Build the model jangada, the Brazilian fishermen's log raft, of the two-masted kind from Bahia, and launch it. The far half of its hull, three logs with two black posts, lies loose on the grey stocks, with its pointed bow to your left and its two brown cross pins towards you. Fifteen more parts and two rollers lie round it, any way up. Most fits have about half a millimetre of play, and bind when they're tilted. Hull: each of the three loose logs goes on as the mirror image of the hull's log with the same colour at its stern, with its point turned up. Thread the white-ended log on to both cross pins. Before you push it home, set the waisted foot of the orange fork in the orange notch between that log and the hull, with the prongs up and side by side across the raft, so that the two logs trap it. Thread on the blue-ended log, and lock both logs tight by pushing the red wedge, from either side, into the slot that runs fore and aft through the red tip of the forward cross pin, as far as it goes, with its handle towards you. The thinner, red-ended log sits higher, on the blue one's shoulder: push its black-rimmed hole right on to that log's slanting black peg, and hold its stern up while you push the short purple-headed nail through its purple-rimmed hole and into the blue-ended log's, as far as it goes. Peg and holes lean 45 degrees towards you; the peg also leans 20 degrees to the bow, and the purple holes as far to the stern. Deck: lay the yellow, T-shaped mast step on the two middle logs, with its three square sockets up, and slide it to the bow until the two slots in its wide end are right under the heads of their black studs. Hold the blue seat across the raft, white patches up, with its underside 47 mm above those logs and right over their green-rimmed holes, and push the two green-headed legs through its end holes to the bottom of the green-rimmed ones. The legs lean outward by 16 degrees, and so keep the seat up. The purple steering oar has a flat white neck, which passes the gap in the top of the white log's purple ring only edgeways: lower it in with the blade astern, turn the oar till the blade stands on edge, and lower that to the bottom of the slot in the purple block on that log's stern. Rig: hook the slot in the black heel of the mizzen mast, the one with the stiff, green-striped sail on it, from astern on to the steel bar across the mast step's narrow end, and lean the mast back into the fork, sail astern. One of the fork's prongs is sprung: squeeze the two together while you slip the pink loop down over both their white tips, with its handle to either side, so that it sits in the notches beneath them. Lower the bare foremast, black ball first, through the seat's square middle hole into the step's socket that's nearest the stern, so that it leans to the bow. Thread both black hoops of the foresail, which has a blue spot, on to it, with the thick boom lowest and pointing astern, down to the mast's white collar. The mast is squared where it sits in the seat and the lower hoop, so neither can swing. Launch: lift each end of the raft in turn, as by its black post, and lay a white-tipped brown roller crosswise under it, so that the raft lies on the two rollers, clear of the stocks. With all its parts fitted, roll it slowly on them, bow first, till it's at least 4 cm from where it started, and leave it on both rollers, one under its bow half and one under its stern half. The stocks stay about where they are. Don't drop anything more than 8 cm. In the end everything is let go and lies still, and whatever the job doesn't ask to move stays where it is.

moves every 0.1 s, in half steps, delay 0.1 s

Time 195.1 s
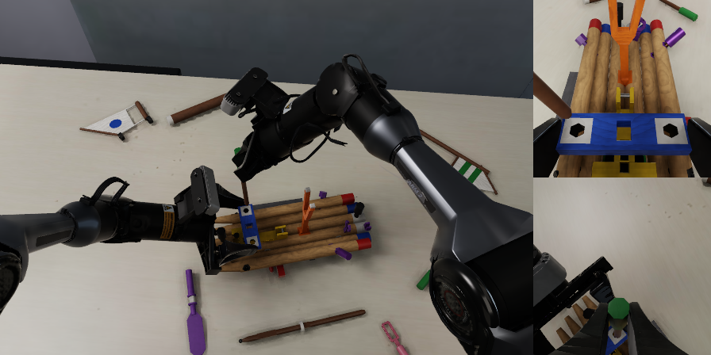C557 R487634347438577516548520585012 L491661332585549517520500402083

R498506502
R496500504
R497498506
R497496506
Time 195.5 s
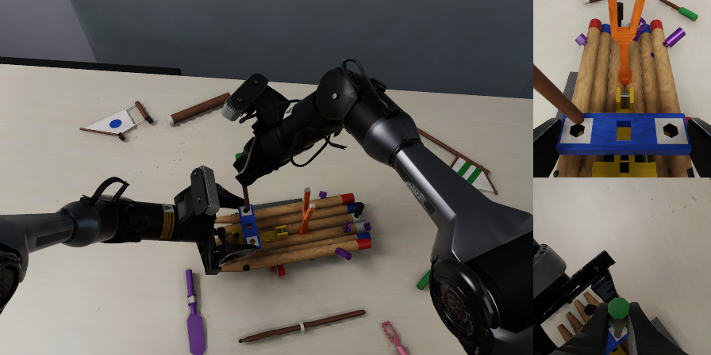C557 R487636346438577515548521585012 L491661332585549517520500402083

R497496506
R496496504
R496498504
hold
hold
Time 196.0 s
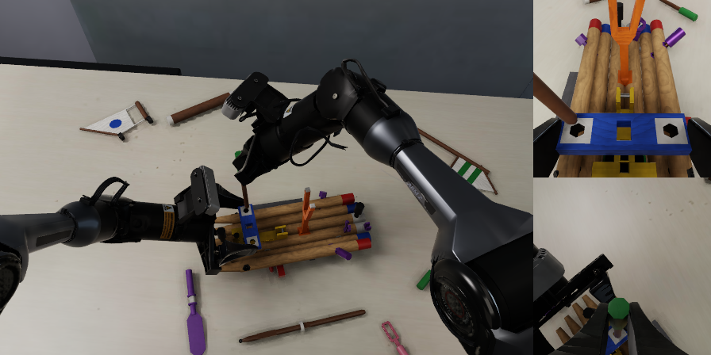C557 R487635347438576517548521585012 L491661332585549517520500402083

hold
hold
R500506498
R498510496
R498510496
